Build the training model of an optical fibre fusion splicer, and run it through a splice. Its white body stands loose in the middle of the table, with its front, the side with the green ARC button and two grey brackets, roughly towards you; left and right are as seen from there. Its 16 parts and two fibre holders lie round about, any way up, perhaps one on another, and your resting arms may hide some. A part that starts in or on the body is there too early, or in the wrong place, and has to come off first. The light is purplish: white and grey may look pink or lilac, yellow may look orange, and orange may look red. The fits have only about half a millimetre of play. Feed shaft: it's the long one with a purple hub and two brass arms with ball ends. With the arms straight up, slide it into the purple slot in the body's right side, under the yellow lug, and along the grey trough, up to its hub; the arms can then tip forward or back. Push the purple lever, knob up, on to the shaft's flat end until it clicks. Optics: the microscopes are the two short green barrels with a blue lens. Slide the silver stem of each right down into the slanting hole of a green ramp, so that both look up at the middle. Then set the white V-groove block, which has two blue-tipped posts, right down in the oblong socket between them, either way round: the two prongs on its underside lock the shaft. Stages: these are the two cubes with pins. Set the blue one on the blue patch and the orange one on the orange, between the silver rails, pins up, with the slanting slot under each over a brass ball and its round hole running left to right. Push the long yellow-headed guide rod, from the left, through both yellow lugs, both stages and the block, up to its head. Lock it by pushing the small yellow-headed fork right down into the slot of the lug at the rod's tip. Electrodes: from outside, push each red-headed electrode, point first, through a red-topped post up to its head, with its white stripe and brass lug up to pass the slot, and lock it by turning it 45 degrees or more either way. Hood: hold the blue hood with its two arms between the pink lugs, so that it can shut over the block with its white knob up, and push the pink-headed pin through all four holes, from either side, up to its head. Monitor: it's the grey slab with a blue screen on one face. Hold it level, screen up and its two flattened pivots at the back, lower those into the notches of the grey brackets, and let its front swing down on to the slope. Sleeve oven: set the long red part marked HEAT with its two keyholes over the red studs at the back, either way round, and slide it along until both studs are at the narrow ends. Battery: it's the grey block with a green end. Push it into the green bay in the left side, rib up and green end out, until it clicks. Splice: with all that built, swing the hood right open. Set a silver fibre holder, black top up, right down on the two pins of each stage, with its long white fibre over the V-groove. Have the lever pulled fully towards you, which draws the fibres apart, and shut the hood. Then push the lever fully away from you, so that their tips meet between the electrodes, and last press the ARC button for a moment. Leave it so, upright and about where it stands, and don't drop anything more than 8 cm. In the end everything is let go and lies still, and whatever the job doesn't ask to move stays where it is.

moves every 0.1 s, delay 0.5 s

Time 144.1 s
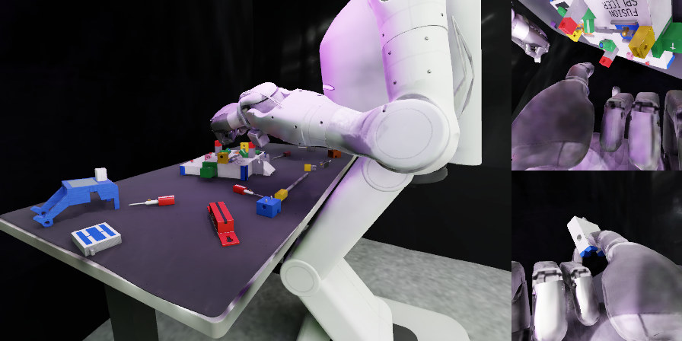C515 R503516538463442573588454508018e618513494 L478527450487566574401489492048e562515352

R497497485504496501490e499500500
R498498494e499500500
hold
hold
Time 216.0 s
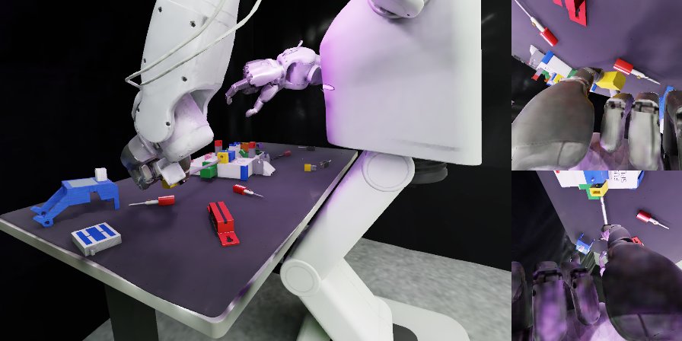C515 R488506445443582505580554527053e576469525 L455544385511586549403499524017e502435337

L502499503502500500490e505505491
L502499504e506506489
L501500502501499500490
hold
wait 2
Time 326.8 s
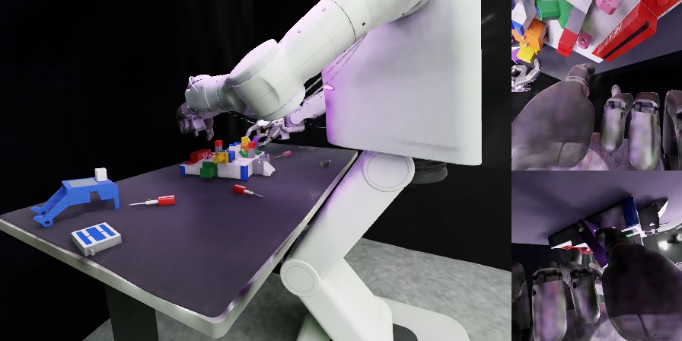C515 R499544513456577453590534472036e609477533 L451532483503590543416479550043e504490374

L485503465491510508500e489468484
L482504459491508507500e491468483
L481504452491507506500e493468481
L479504445491505505500e496469479
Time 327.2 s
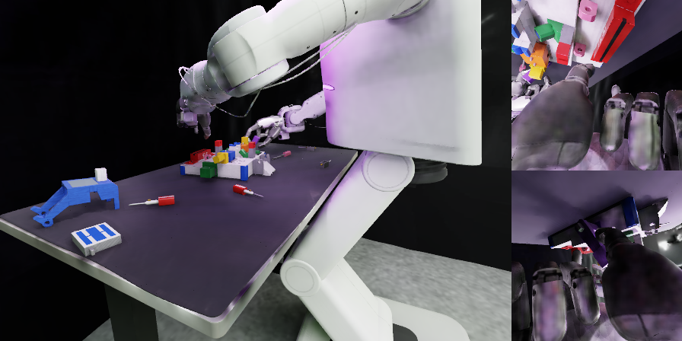C515 R499544513456577453590534472036e609477533 L449531478496594534430473566043e497478370

L479503441491504503500e499471479
L480502438491503502500e501472479
L482501436492501501500e503474478
L485501434493500500500e505476477
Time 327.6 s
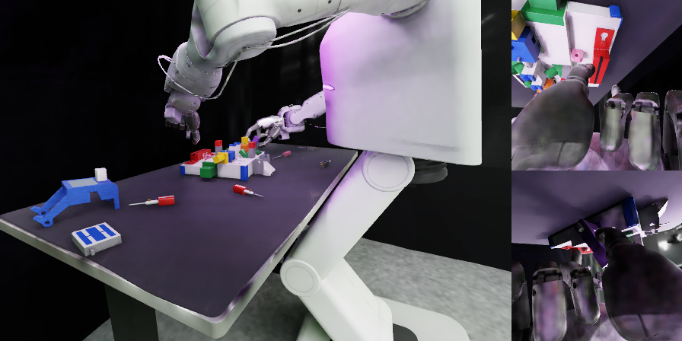C515 R499544513456577453590534472036e609477533 L443533460490597522442476578043e493464362

L489500435494500500500e507479478
L492500438495499499500e508481479
L496500441496498498500e509485480
L499500445497498497500e509487481
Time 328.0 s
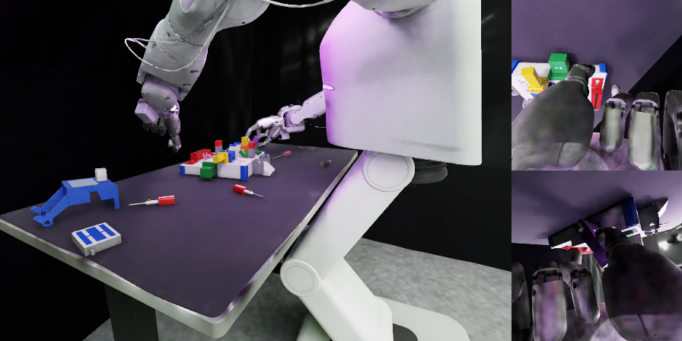C515 R499544513456577453590534472036e609477533 L435535434488599509447486583043e493453353

L501501449497498497500e509489483
L503501456498498498500e509491485
L505500463499498498500e508493486
L506501469499498498500e507495489
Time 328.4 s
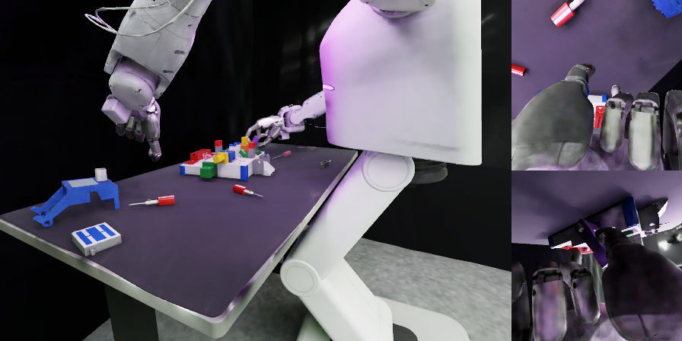C515 R499544513456577453590534472036e609477533 L432536407490599501446494584043e496445344

L505501476500499498500e506497492
L504500483e504498494
L502500490500499499500e502499497
L501500496e501500499
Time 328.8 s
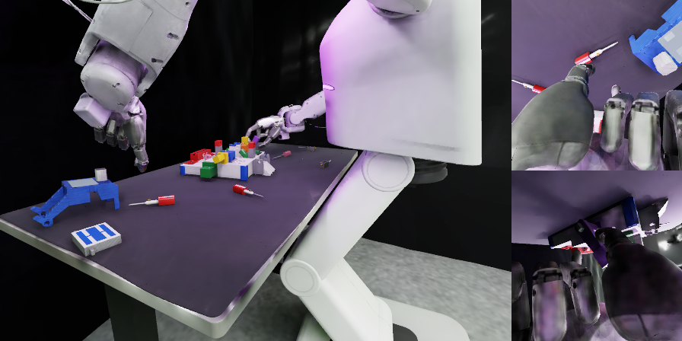C515 R499544513456577453590534472036e609477533 L433536387494600497443499582043e500441338

hold
hold
hold
hold
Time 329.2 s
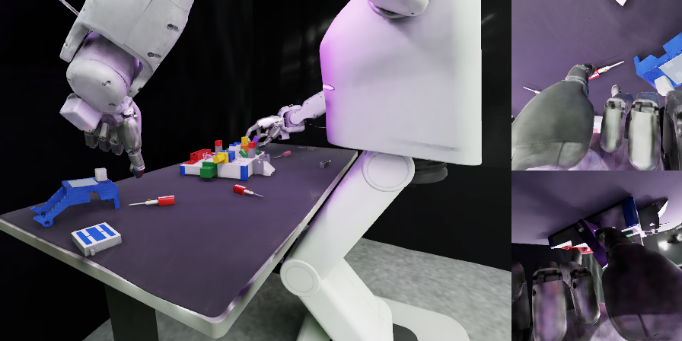C515 R499544513456577453590534472036e609477533 L435537380496600497442500581043e502439335

L499505495499499501500e499500502
L496516482498495503500e498500504
L492525466496490506500e496499506
L491528453493488508500e496499507
L490523448493488510500e496499507
L492516452494490509500e496499507
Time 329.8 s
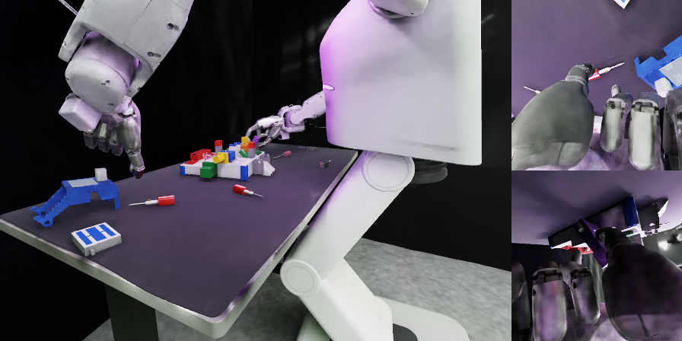C515 R499544513456577453590534472036e609477533 L435538378496600496441501581043e502439335

L495507469496494506500e497499505
L497502488498498502500e499499502
hold
hold
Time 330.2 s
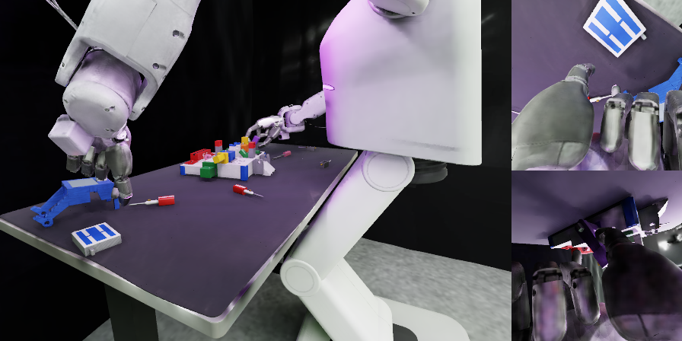C515 R499544513456577453590534472036e609477533 L432548359486598486428499570043e501439337

hold
hold
L500500501500500500538
L500500501500500500538
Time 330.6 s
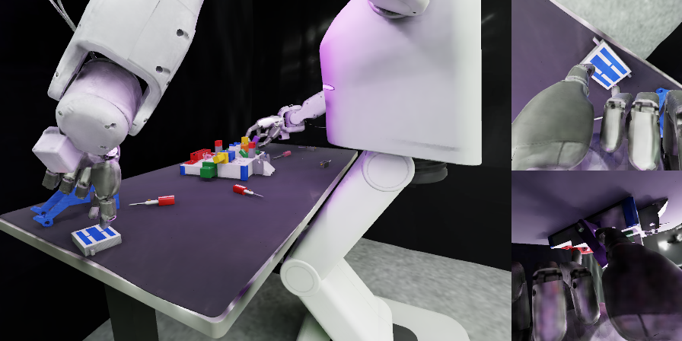C515 R499544513456577453590534472036e609477533 L430550351482597482425499566043e500439339

L500500500500500500519
hold
hold
hold
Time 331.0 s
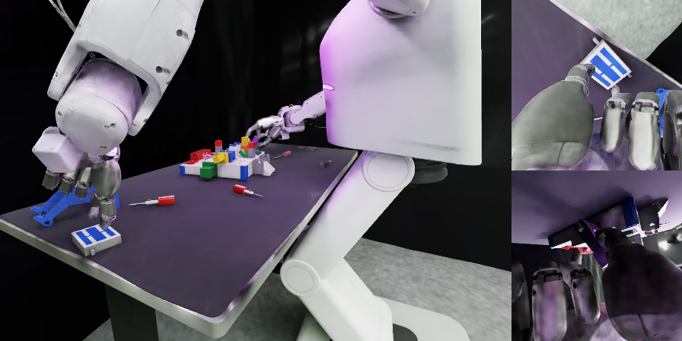C515 R499544513456577453590534472036e609477533 L431550351482597482425499566063e500439339

hold
L499503499
L499505499
L500506500
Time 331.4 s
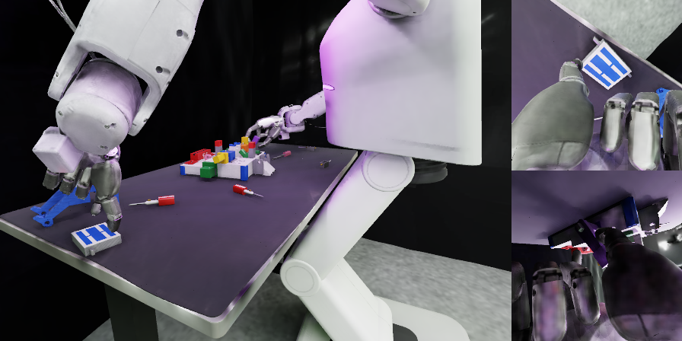C515 R499544513456577453590534472036e609477533 L431550351482597482425499566081e500439339

L499506500
L499505499
L500505500
L500503500
L500503500
L500503500
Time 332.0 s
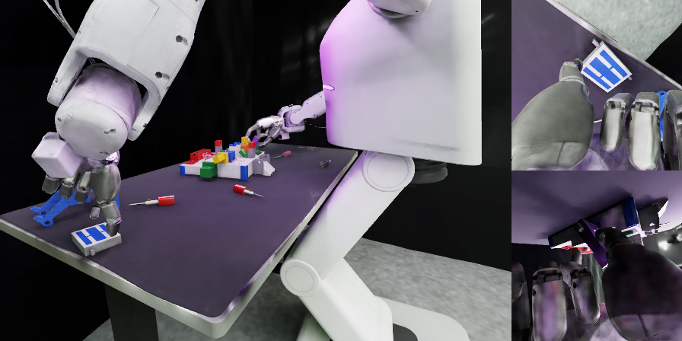C515 R499544513456577453590534472036e609477533 L430553351482597482425499566081e499441340

L500503500
L500504500
L500504500
L500503500
